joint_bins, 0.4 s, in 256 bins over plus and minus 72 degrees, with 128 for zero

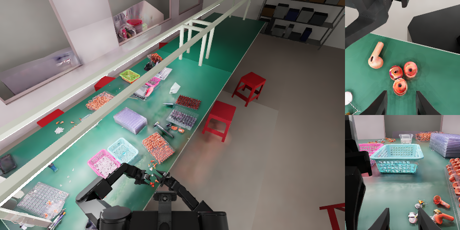R joints -8 12 44 -89 -14 13 -4, 368 87 70, 57 82 3, 82 -57 -2, 27. L joints 33 -43 -52 90 28 -70 -24, 314 142 30, -16 -64 -75, -96 28 -3, 27. Camera -76 -22 1215, 66 -1 -75, 1 -100 1

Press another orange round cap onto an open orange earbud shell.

128 128 128 128 128 128 128 71 129 130 126 127 125 128 131 72
